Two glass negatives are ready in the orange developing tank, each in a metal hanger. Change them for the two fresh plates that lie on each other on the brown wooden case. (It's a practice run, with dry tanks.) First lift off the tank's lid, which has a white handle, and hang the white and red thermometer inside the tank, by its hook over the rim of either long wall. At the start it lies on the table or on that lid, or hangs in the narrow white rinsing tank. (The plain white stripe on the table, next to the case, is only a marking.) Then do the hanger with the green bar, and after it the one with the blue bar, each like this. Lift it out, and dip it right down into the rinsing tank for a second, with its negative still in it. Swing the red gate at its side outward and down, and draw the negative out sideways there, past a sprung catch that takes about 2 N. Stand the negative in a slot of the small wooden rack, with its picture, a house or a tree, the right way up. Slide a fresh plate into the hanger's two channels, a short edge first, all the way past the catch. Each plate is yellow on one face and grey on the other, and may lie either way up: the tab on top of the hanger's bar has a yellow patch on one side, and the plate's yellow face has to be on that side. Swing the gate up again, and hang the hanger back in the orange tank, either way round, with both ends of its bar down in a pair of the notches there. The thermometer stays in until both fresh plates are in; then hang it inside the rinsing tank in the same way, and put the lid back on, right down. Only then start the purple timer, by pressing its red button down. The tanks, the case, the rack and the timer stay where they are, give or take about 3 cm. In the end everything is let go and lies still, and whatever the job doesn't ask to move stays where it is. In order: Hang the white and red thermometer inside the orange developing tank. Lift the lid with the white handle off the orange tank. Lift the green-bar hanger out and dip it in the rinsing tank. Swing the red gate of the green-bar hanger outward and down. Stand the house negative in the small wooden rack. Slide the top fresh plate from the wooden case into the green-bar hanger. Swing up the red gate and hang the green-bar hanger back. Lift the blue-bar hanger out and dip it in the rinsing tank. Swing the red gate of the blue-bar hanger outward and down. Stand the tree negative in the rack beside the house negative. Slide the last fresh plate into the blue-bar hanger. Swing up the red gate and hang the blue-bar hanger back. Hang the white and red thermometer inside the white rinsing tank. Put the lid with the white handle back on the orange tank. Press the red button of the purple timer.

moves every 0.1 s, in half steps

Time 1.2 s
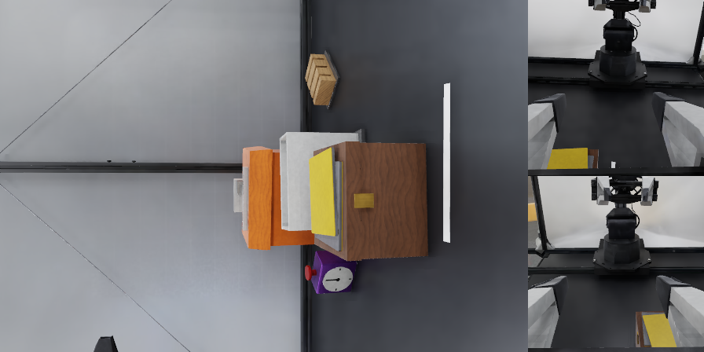C510 R425478295500495400400499500061 L421478215497498600600497503061

R475510486512508499473
R450520471524516500473
R450514471520516501484
R444510468522518500500
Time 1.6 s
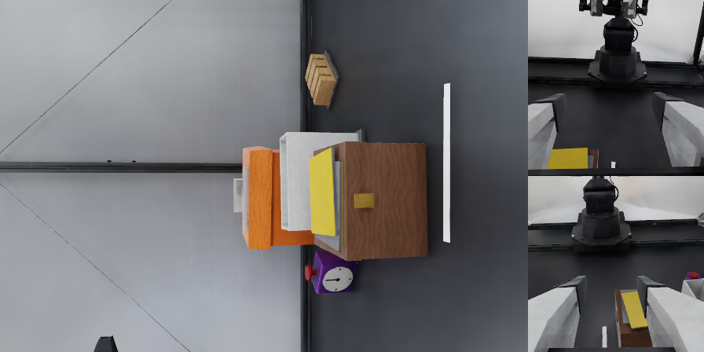C510 R418483292492508401400498508035 L421478215497498600600497503061

R443510462526518498500
R452506471520514499500
R448506470520514499500
R443506464522516498500
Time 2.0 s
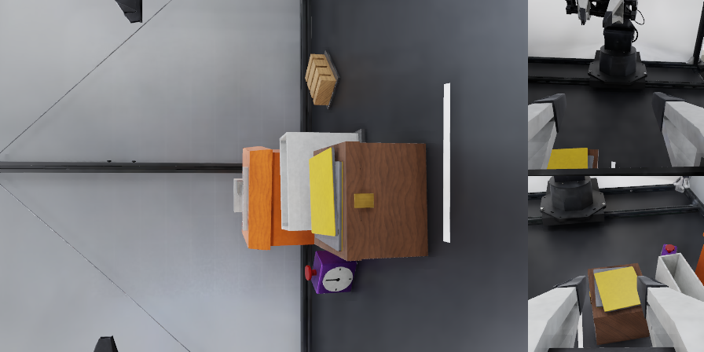C510 R409487286483524404401496517035 L421478215496498600600497503061

R450504469520514499500
R444504468520512499500
R439506464522512496500
R439506466522512494500
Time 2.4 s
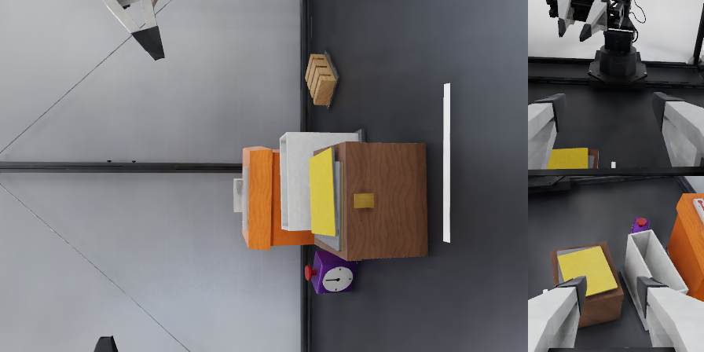C510 R399492281475539411403491524035 L421478215496498600600497503061

R439506464519510491500
R437508460519510489500
R435508456517510489500
R431508457517508491500
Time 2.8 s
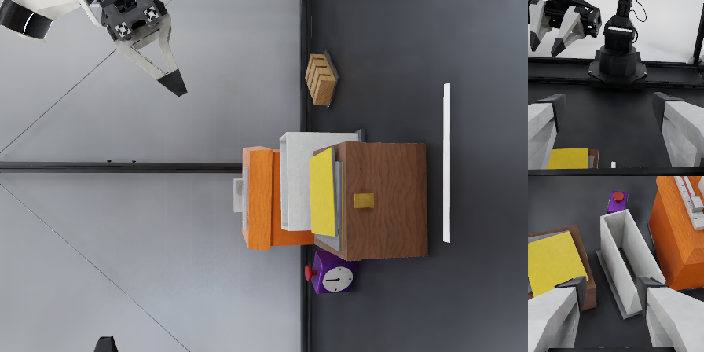C510 R388497274472553420404492528035 L421478215496498600600497503061

R431506457516504493500
R431506457513504491500
R431506455509500491500
R433506455505496492500
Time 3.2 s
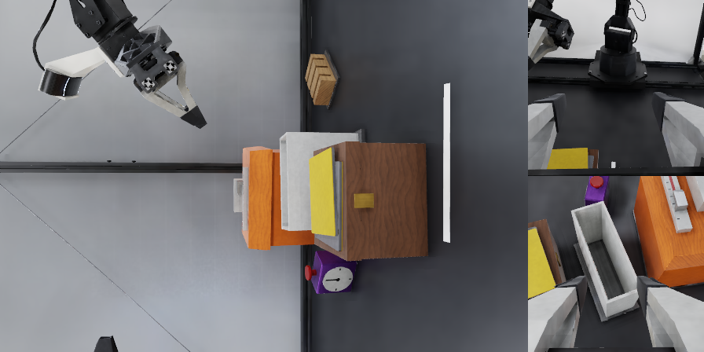C510 R376503267475563427404493527035 L421478215496498600600496504061

R429502455501494492500
R431500455493492490500
R431498455487490493500
R439494456485490493500
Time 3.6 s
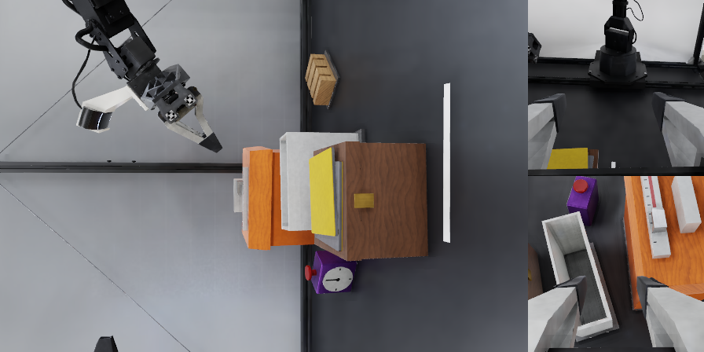C510 R364508260483565426402497520035 L421478215496498600600496504061

R456486467486494495500
R464480470482496497500
R468480474482496501500
R472478476482496501500
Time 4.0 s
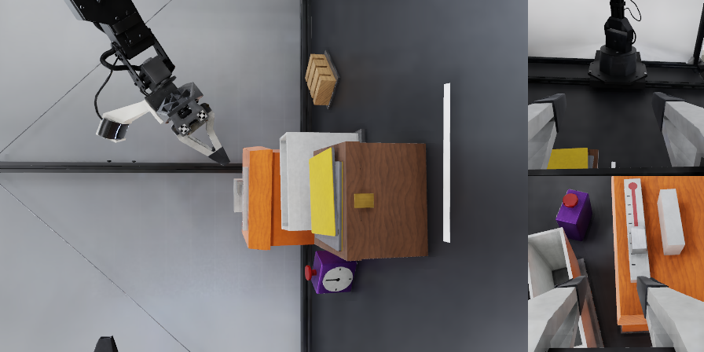C510 R358511256487561422401499516035 L421478215496498600600496504061

R473474480482496501500
R477472482484498501500
R483470483486498503500
R487470485486498503500
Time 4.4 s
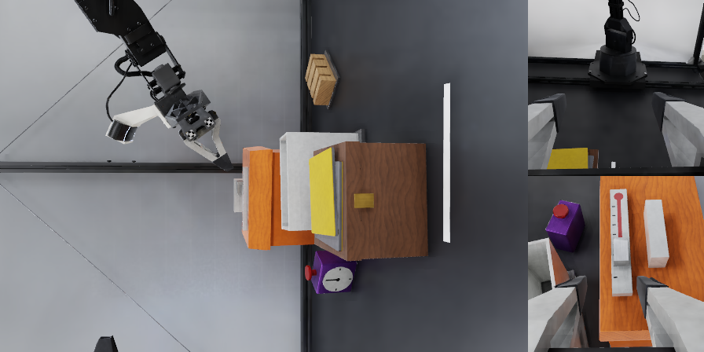C510 R354513254488557419401499514035 L421478215496498600600496504061

R487470487486498503500
R485470487486498503500
R485466487488498503500
R491466491490500501500
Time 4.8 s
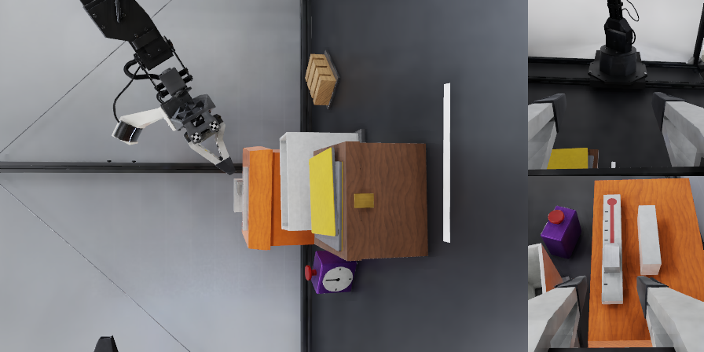C510 R352514253489555417401500513035 L421478215496498600600496504061

R497464492490500503500
R500464494492500503500
R498464494492500503500
R500466496492498503500
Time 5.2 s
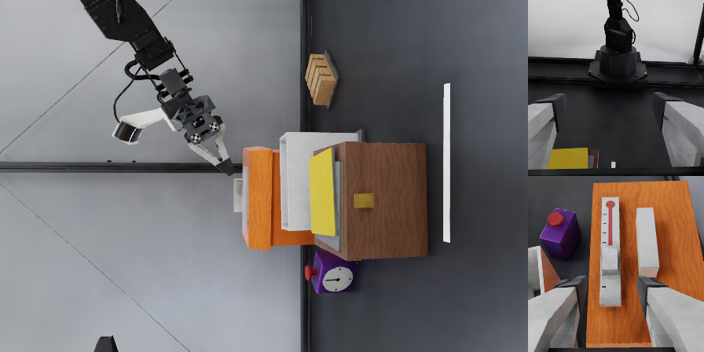C510 R352514252489554417401500513035 L421478215496498600600496504061

R500466496492500503500
R498468496494500502500
R500472498
R502474498
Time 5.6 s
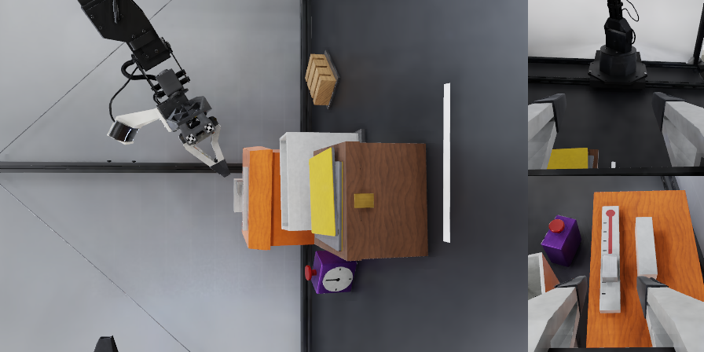C510 R351511252489552416401499513035 L421478215496498600600496504061

R500482500
R500490500
hold
hold
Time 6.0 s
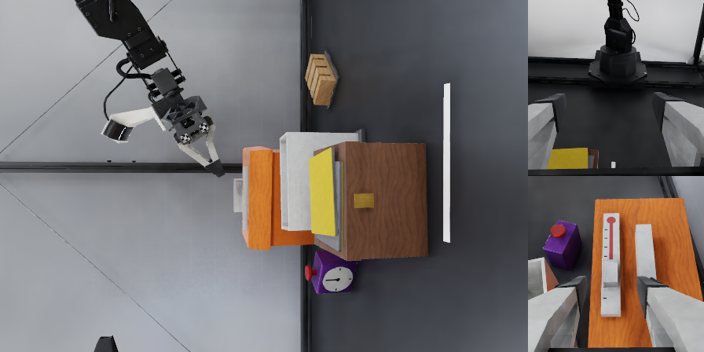C510 R351509252488552415401499513035 L421478215496498600600496504061

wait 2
R502508498498500500494
R502520498498500500494
R504528496
R508542497
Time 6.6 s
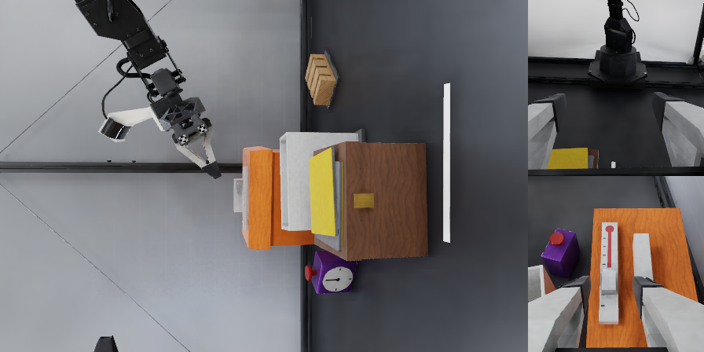C510 R351508251487549414401497513029 L421478215496498600600496504061

R508550497
R510556497504500496500
R510556497506500496500
R512554497506498496500
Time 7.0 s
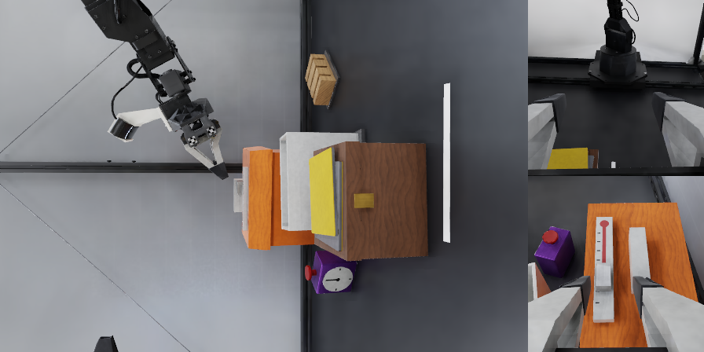C510 R350511251486548413401497514029 L421478215496498600600496504061

R514552495506498496500
R512552495506498496500
R514548497506498496500
R516544499506498496500
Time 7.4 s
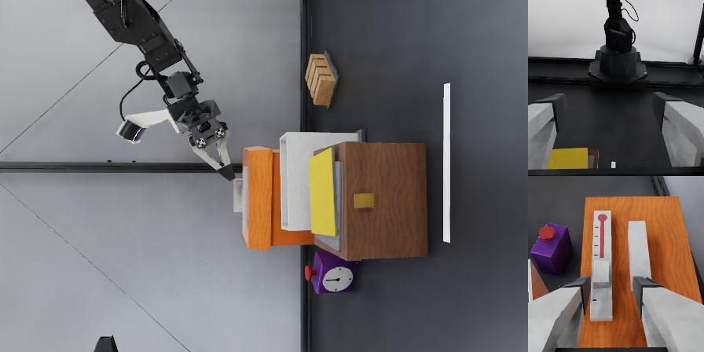C510 R350514250486548413401496515029 L421478215496498600600496504061

R516538499506498494500
R516538499506498496500
R516536499508496495500
R516536499506496496500
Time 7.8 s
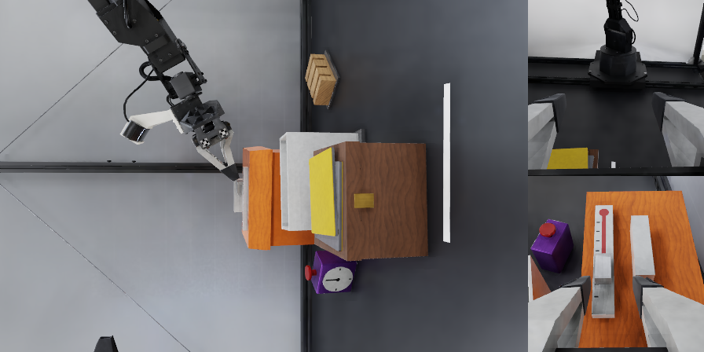C510 R350516250486549414401497514029 L421478215496498600600496504061

R512528499506498496500
R506516500
R504506500
R502504502
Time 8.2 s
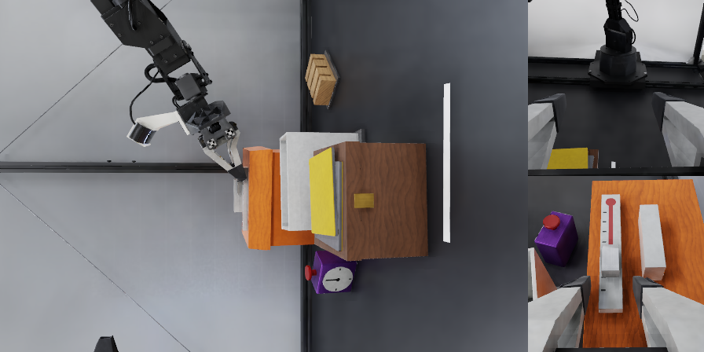C510 R352518250487550414401498513029 L421478215496498600600496504061

R502504500
R502504500
hold
R500502500500500500471 L500500500500500500467
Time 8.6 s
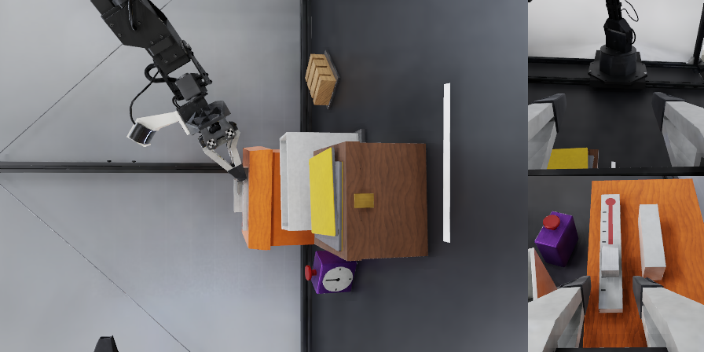C510 R352518250488550414401499513023 L421478215496498600600496504055

R502504500500500500471 L500500500500500500467
R496502502500500500485 L500500500500500500479
R496502504500500500486
R494504504500500502486
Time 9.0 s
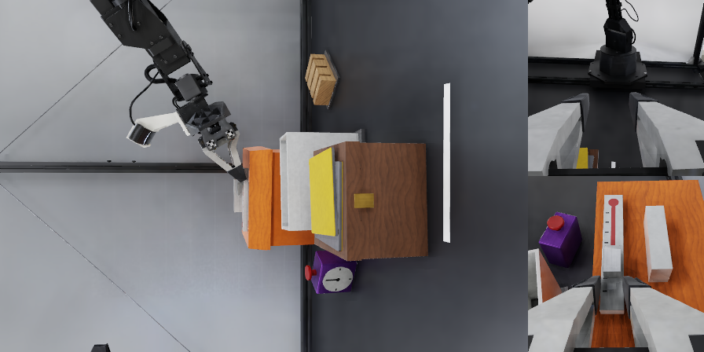C510 R353518249488550414401499513015 L421478215496498600600496504028

R494504504500500502486
R496502502
R496502504
R496504504
R501474512
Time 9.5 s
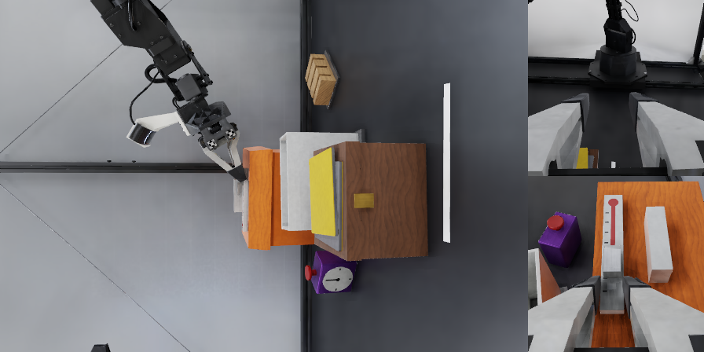C510 R353518250488550414401498512015 L421478215496498600600496504028

R505446520
R505446516
R504438522507492512490
R502436530515484519490
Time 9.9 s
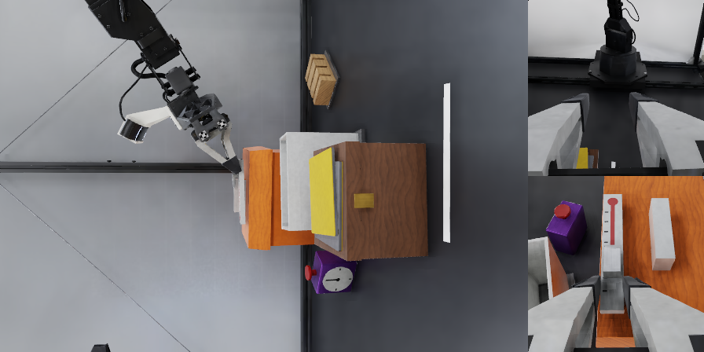C510 R354516253490554417401498511016 L421478215496498600600496504028

R498436532520476525490
R492440531520474529490
R492444531520474529490
R492446531522474529490
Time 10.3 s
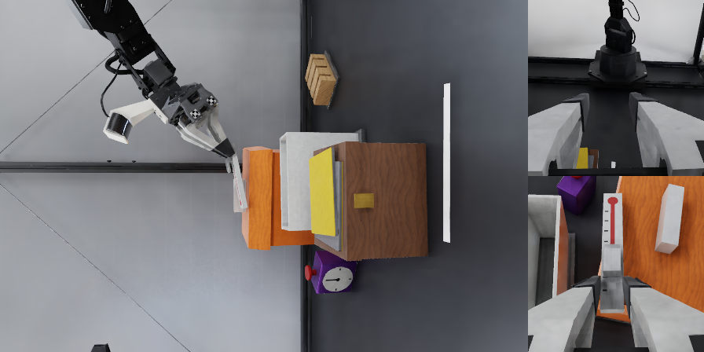C510 R355513260496568427402485491015 L421478215496498600600496504028

R492444529522474529490
R494444528522476529490
R492446527520476529490
R494446524520474529490
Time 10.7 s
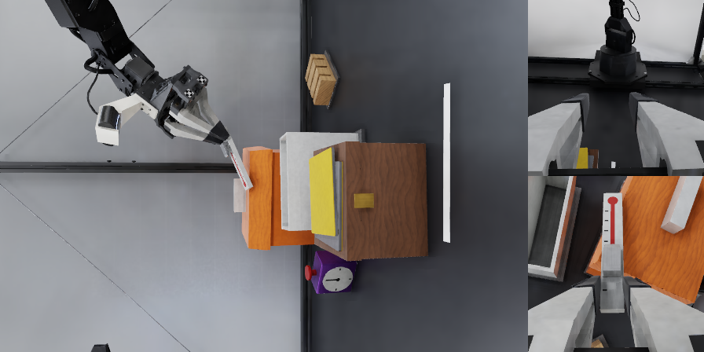C510 R355510266498580440407476471015 L421478215496498600600496504028

R493450521520474529490 L480500523488494505500
R497450518520474529490 L459500545477486510500
R497454508512482521490 L463492541481488509500
R499456508510482521490 L459488541479488510500
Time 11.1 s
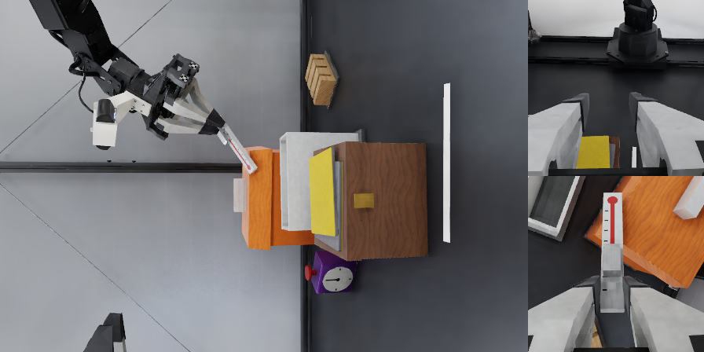C510 R355509270496587451415471456016 L416481220491509599600501509028

R497456510514480523490 L453490549475488510500
R498456506509484519490 L459490539481490509500
R496458506509484519490 L453492539479490510500
R497458508514480523490 L449492546475490510500
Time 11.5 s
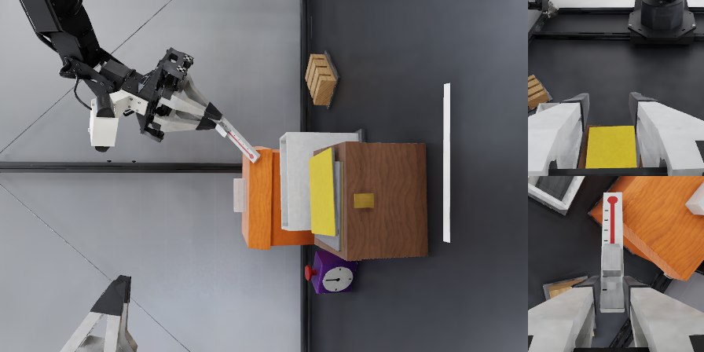C510 R355508272493592461424470442016 L408482228483526595599509515028

R496460506509484519490 L454490537480492507500
R494462506511484519490 L450494538478494506500
R494460506514480521490 L443496542474494506500
R498462502511482519490 L448494536480494501500
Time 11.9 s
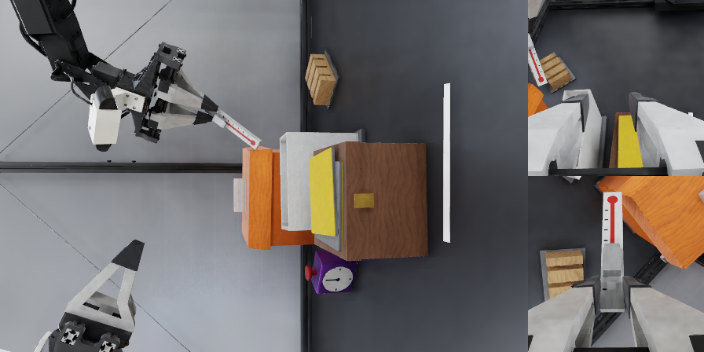C510 R354506275488595471434470431016 L398484235479541589597516516028

R500466502511482519490 L444498534478494502500
R498470504514480521490 L440500534476496502500
R500470502511482519490 L444500530478498502500
R500470500511482519490 L440502528478498500500
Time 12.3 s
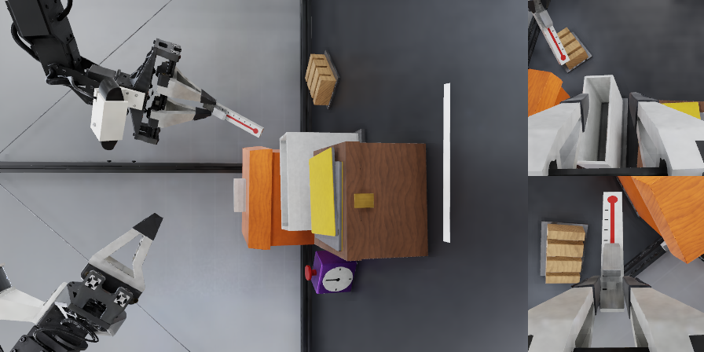C510 R354506278482596480445473421016 L388488240477555580597519515028

R500468500513480519490 L436504529476500498500
R500468500511482519490 L442504526478500498500
R500472500513482517490 L437506522478502498500
R498472502513480519490 L435506521478504496500
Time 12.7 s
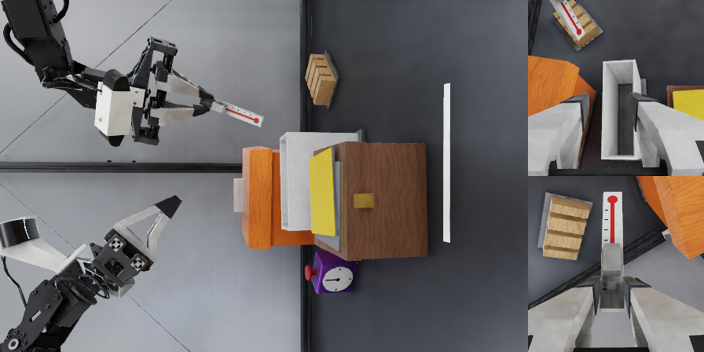C510 R354505279475596489456478413016 L378493244479569569598519510028

R498472502513482519490 L435508519480504495500
R500474502513482519490 L433510511479506493500
R500474504513480519490 L433510511479508493500
R500476504513480517490 L432510507481508491500
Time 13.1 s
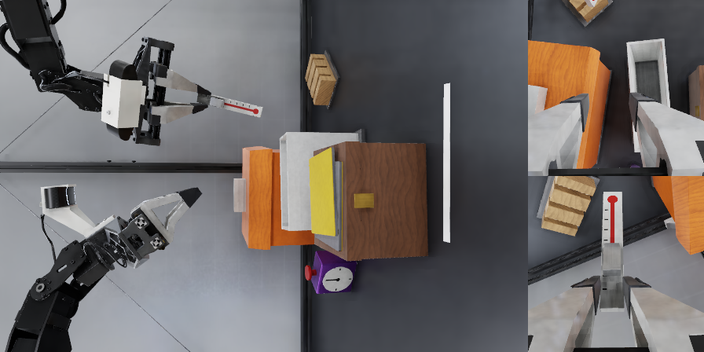C510 R353504281467594496468484407016 L366500246486580558599515502028

R501478508515482517490 L430510503483508489500
R501476508515482519490 L432510497485510489500
R501476508515482517490 L435508494487510489500
R502478504509486513490 L456496497493508492500
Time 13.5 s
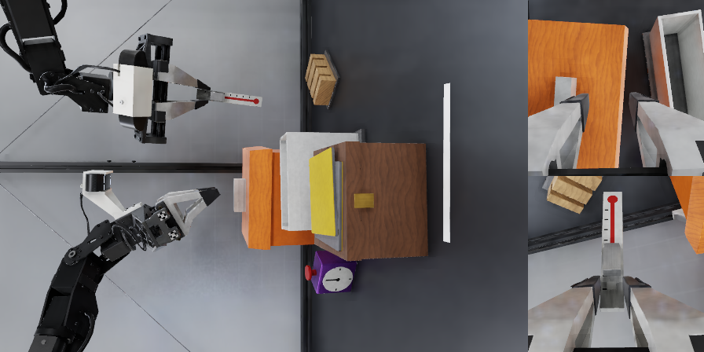C510 R353503282460592502477492403016 L355507245495587549600508496028

R502476504505490512490 L466488496498506494500
R502476504505490510490 L474486496500508494500
R504476502505490510490 L476486496500508496500
R504474502503490510490 L474484494500506496500
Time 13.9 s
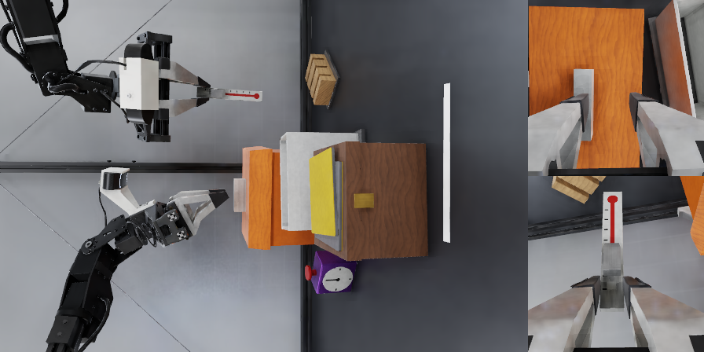C510 R353504283456589505483498401016 L349511244503590544600501490028

R504474502501492510490 L478478496
R502474502501494508490 L484476497502504500500
R502476500500494506490 L488474499504504500500
R502476500500494506490 L488472499504504500500
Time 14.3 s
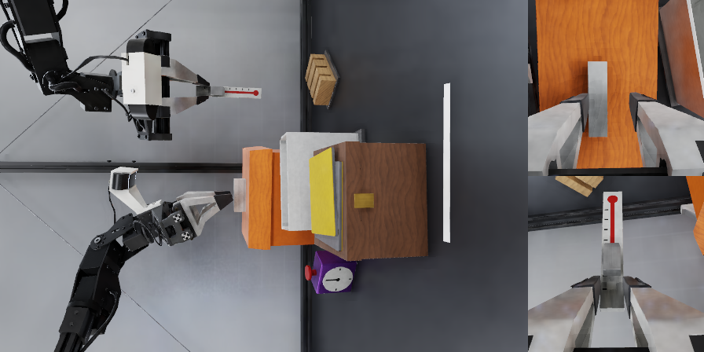C510 R353503284453588507486500401016 L346513243507591542599498488028

R504476500501494508490 L486474499502502500500
R504476500499494508490 L488472499502502500500
R504478500498496506490 L492470501
R504476498496496504490 L496466502506502504500
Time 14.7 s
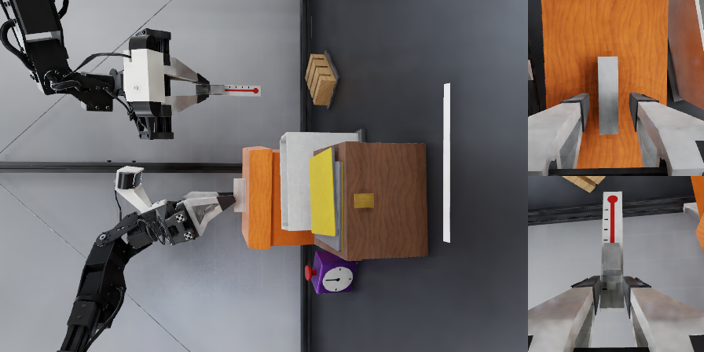C510 R353503284452587508488502401016 L344515242509591540599495487028

R504476498496496502490 L500464502506502506500
R502476498494498504490 L500464502506500506500
R502484498 L500464502506500504500
R502488498 L502464504506500504500
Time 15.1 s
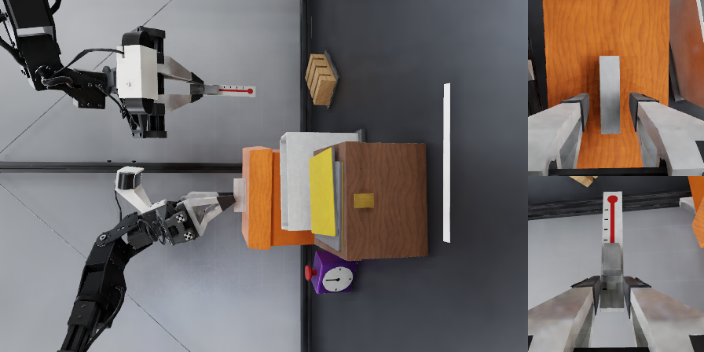C510 R353501284450587506489501401016 L344514243509591540599496487028

R500496498 L500464502506500504500
L502470502506500504500
L500472502504500504500
L500482500
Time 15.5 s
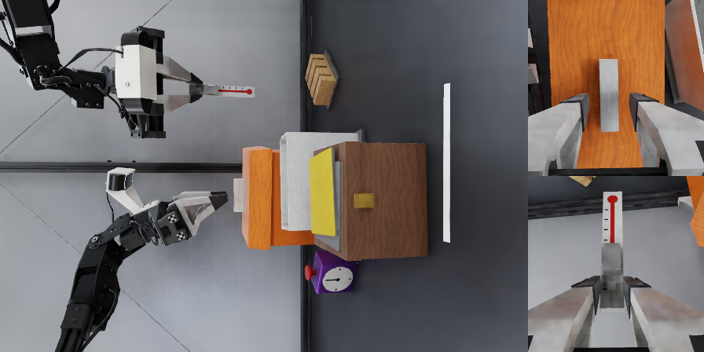C510 R353501284450586506489500401016 L344511243508590542599497487028

L500494498
hold
hold
hold
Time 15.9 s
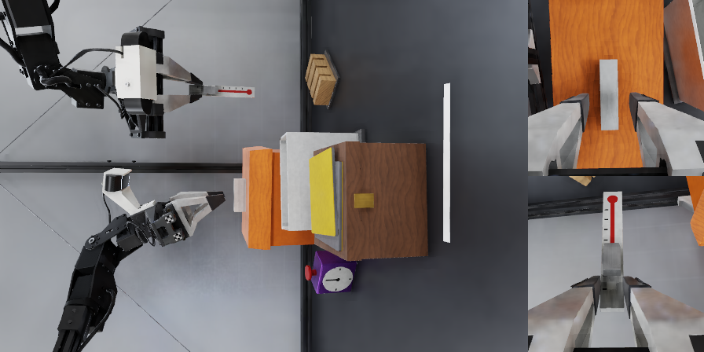C510 R353500284450586506489500401016 L344510243508590542599498487028

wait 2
L500514500
L500524502500500502500
L502530504
L500524502
